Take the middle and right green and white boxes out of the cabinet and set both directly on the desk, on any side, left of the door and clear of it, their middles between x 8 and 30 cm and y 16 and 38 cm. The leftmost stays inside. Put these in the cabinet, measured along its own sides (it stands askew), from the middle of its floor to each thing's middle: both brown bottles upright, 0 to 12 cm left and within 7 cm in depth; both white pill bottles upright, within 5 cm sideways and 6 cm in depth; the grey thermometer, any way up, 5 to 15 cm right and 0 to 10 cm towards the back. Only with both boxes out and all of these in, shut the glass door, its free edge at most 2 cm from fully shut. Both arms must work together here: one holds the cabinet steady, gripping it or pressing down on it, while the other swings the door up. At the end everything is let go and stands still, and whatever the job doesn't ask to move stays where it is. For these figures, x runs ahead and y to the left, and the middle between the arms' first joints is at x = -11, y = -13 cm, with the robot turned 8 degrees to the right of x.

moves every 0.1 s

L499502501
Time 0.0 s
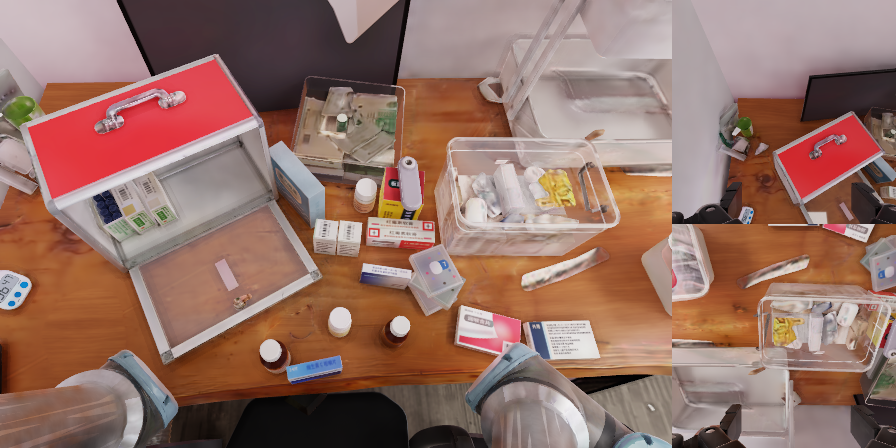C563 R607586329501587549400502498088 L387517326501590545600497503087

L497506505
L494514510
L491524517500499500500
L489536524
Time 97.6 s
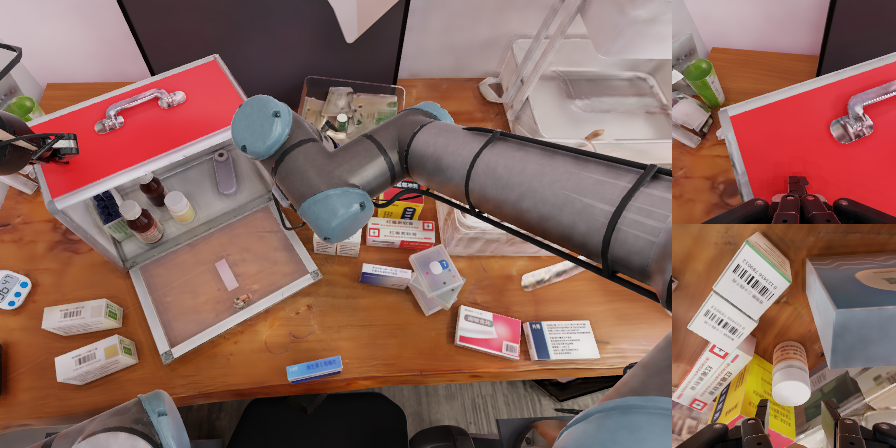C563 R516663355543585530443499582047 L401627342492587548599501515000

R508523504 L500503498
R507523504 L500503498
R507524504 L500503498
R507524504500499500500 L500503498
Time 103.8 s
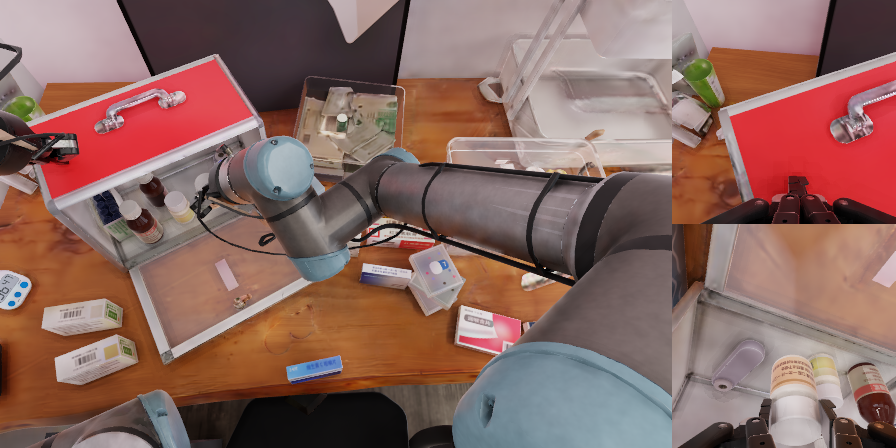C563 R446660350448576538441500419042 L401627342492587548599501515000

R499504502 L500503498
R501503502 L500502498
R501503501 L500502498
R501503501 L500503498
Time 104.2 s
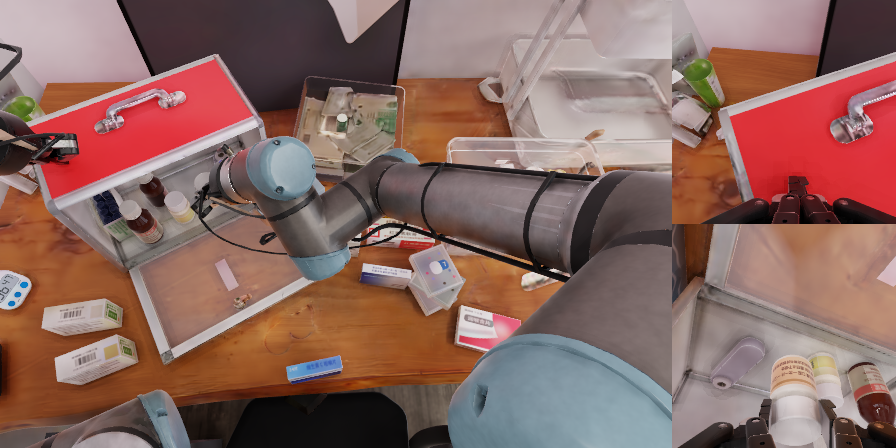C563 R445660351447576537442500418042 L401627342492587548599501515000

R501503500 L500503498
L500503498
L500503498
L500503498
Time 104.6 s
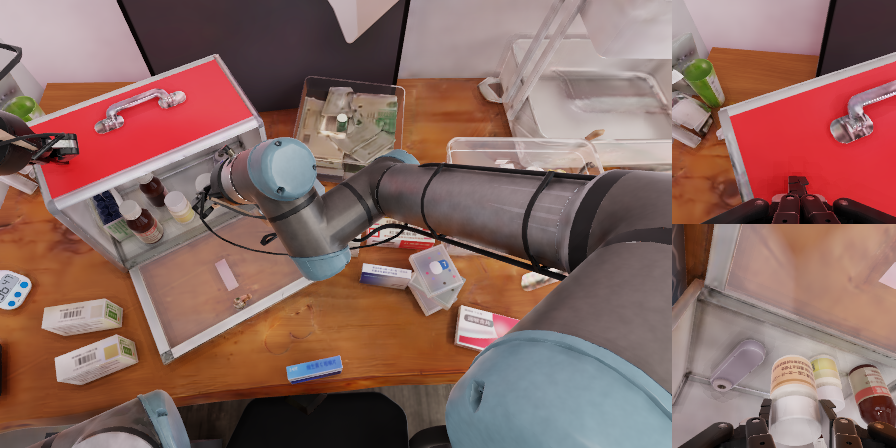C563 R446661351447576537442500418042 L401627342492587548599501515000

L500503498
L500503498
R499504501 L500503498
R497509502 L500502498
R496514503 L500503498
R494517504500500499490 L500503498
R492518505499500498490 L500503498
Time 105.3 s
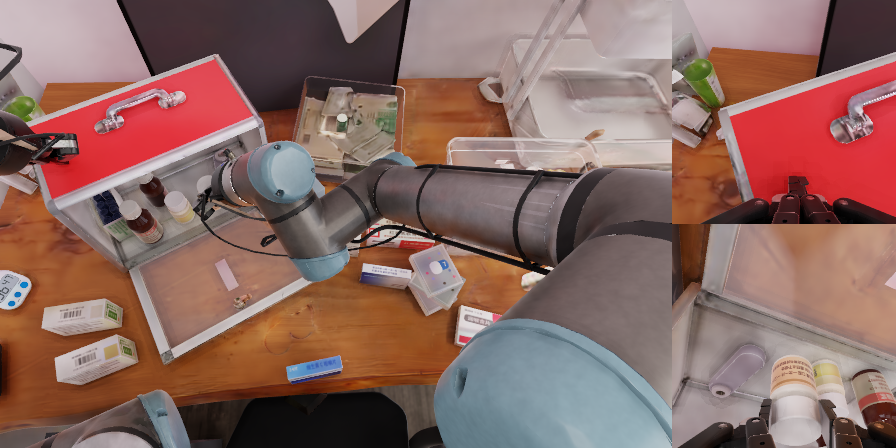C563 R445664351447576537442500418042 L401627342492587548599501515000

R491518505498500497490 L500503498
R490518506496500495490 L500503498
R489517507495500493490 L500503498
R489516507495500492490 L500503498
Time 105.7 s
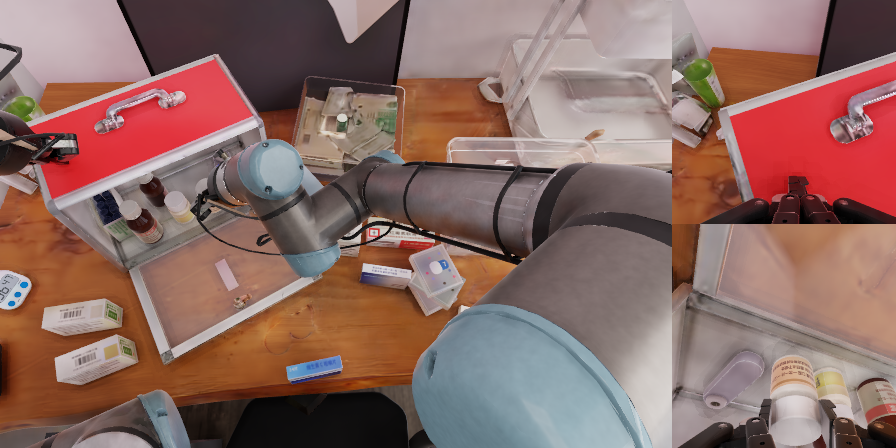C563 R443669353450579535442500419042 L401627342492587548599501515000

R489515506495500492490 L500503498
R492513504496500494490 L500502498
R494511503497500496490 L500503498
R496508502 L500503498
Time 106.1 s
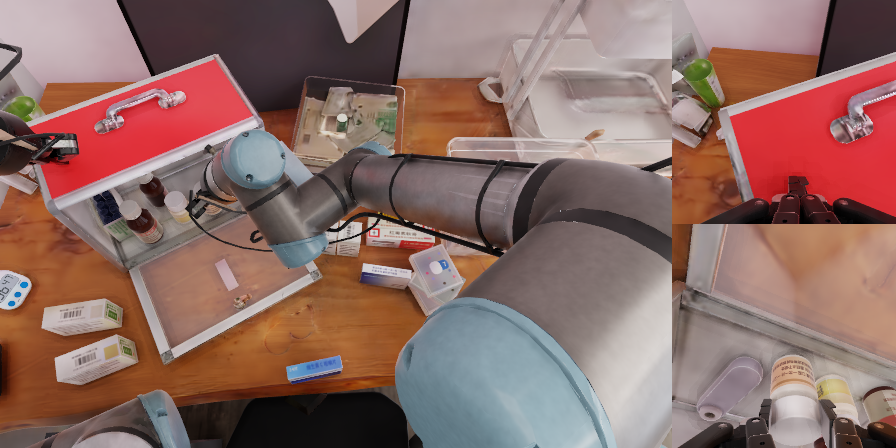C563 R441672354455583532442500419042 L401627342492587548599501515000

R497505501 L500503498
R498502500500500499514 L500503498
R498501500500500500511 L500503498
R499500500500500500511 L500503498
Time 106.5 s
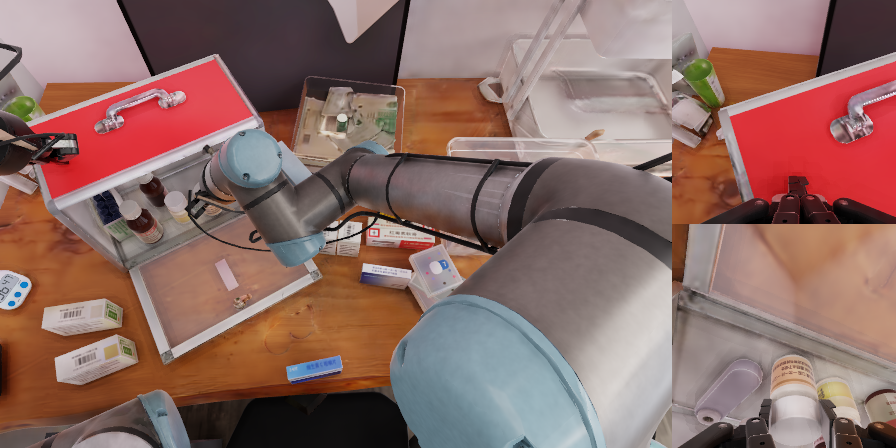C563 R441673355455584532442500419043 L401627342492587548599501515000

R499500500500500500511 L500503498
R505489496500500500508 L500502498
R511478491 L500503498
R518465486 L500503498
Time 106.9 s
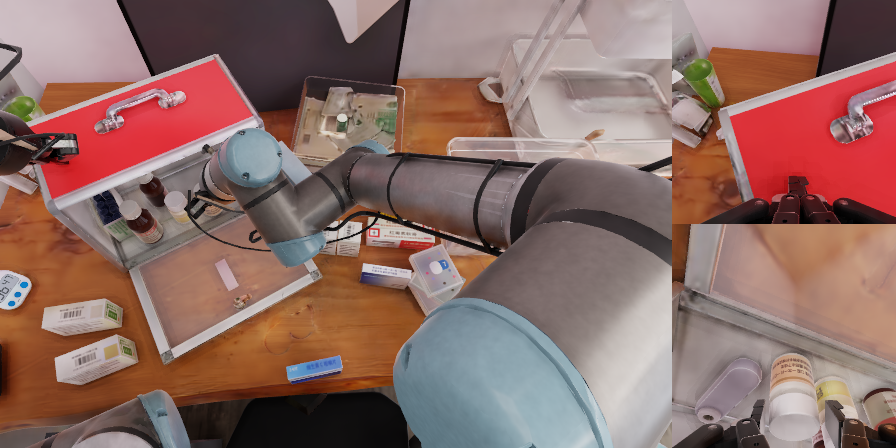C563 R442671354455584532442500419052 L401627342492587548599501515000

R524454481 L500503498
R525449474 L500503498
R525446466 L500503498
R521451463 L500502498
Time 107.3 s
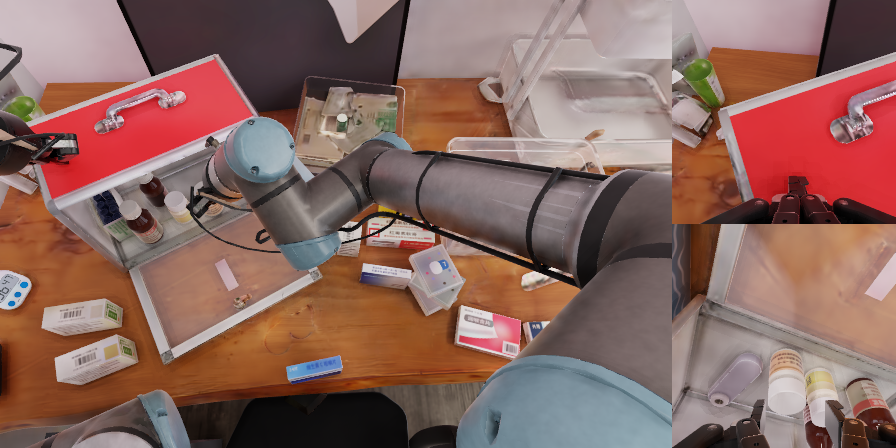C563 R447660348455584532442500419052 L401627342492587548599501515000

R517456461 L500503498
R511469469 L500503498
R507480479 L500503498
R504489488 L500503498
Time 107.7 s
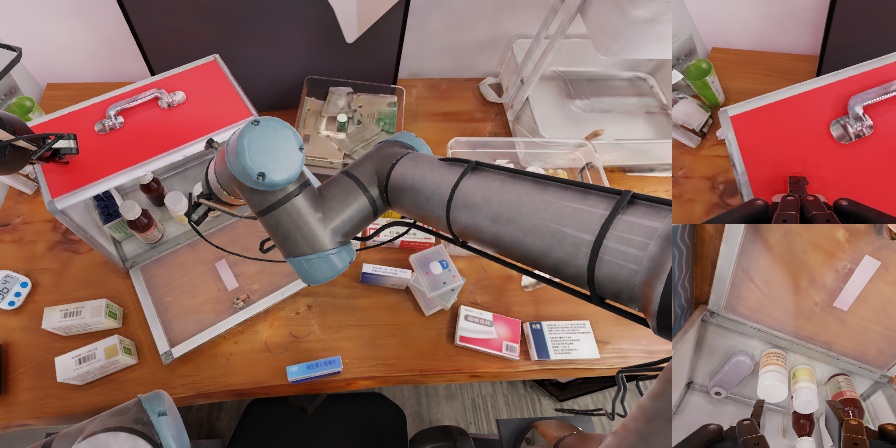C563 R450652340455584532442500419052 L401627342492587548599501515000

R502494494 L500503498
R501497497 L500503498
L500503498
L500503498
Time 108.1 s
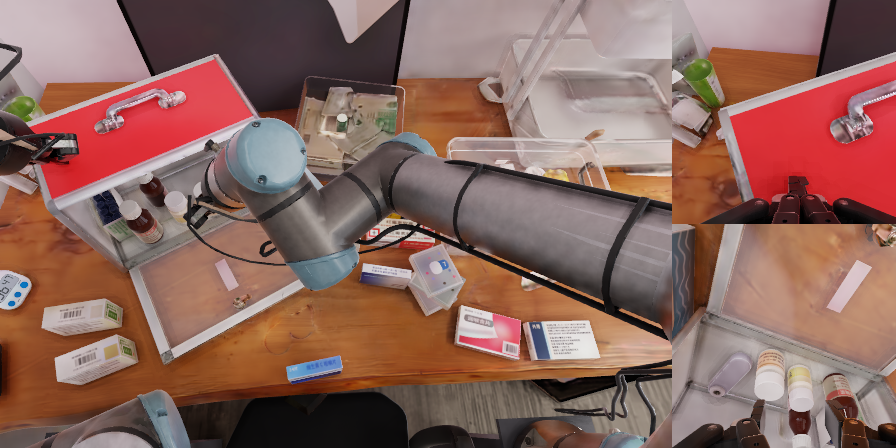C563 R450650339455584532442500419052 L401627342492587548599501515000

R500502502 L500502498
R500502502 L500503498
R500502502 L500503498
R500502502 L500503498
R500502502 L500503498
L500502498
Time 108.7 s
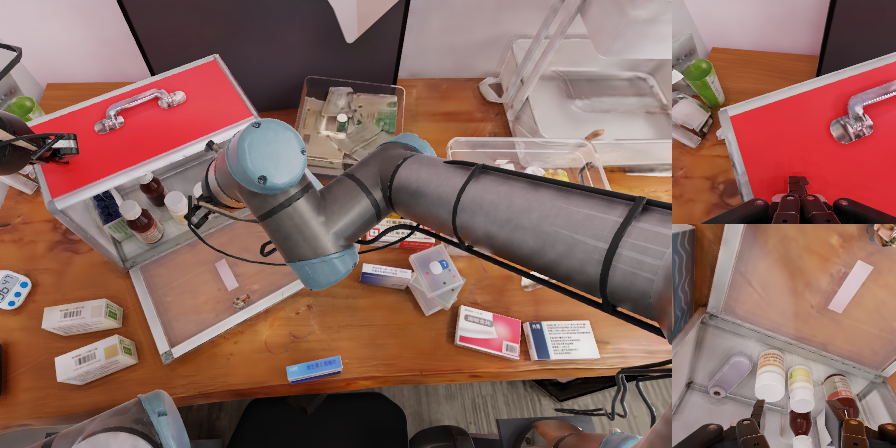C563 R450651339455584532442500419052 L401627342492587548599501515000

L500503498
L500503498
L500503498
R499503493 L500503498
R499512476501500501500 L500503498
R499525451502501501500 L500503498
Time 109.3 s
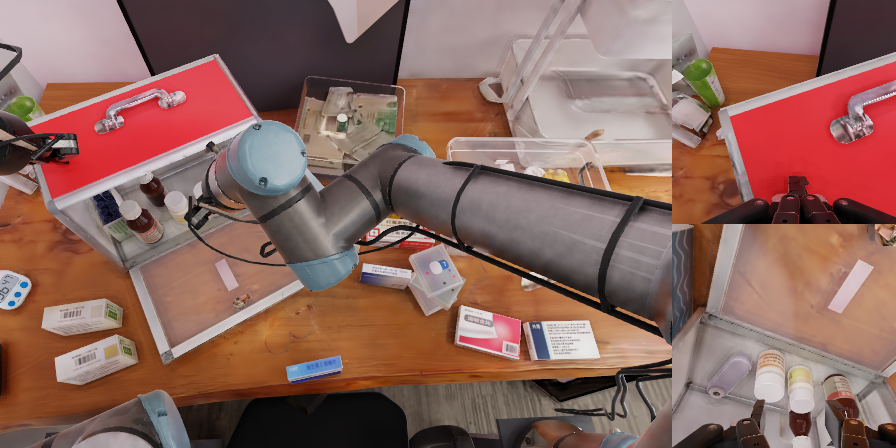C563 R450652338455583532442500419052 L401627342492587548599501515000

R503539421503502502500 L500503498
R510547397504503503500 L500503498
R520551379505504505500 L500503498
R519539402504504504500 L500503498
